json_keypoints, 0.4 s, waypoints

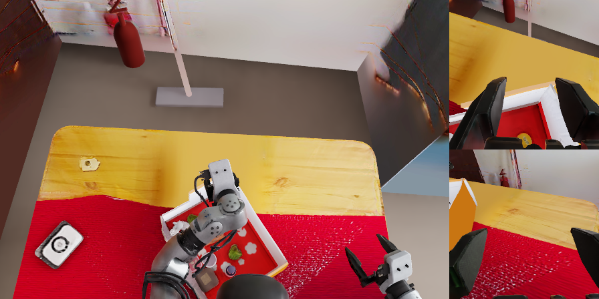R 239 -266 187, 86 43 -29, 42 -90 -10, 82. L 405 86 163, 78 25 -57, 32 -95 2, 48. Camera 40 56 1070, 43 2 -90, 5 -100 1
{"right": {"points": [135.9, -317.1, 221.2, 217.6, -219.9, 192.0, 260.0, -311.8, 181.6]}, "left": {"points": [311.6, 55.6, 231.7, 416.0, 53.8, 163.5, 394.1, 118.1, 162.1]}}

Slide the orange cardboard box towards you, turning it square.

{"right": {"points": [135.9, -317.1, 221.2, 217.6, -219.8, 192.1, 260.0, -311.8, 181.7]}, "left": {"points": [264.9, 197.2, 246.4, 376.6, 164.7, 201.1, 374.8, 233.3, 199.5]}}
